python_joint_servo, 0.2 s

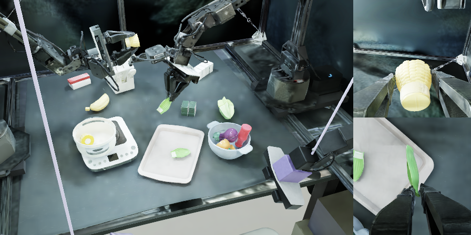R joints -1 1 24 11 41 -14, -28 -48 126, -13 40 -91, 98 16 -7, 3. L joints 24 4 51 26 -66 72, 112 23 247, 0 -99 15, -8 -15 -99, 33. Camera -857 203 744, 74 -24 -62, -31 -95 0
right.servo_j([-0.012, 0.009, 0.418, 0.189, 0.715, -0.251])
right.gripper.move(0.003)
left.servo_j([0.425, 0.063, 0.883, 0.447, -1.157, 1.249])
left.gripper.move(0.033)

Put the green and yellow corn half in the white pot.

right.servo_j([0.165, 0.111, 0.408, 0.004, 0.677, -0.032])
right.gripper.move(0.000)
left.gripper.move(0.000)
